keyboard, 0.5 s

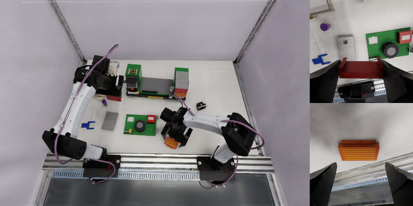R 96 913 281, 0 100 -1, 88 -1 -47, 89. L -211 710 466, 15 87 47, 98 -5 -20, 72. Camera 956, 0 87 50, 100 1 0

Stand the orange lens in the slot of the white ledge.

R> f15 L> x41
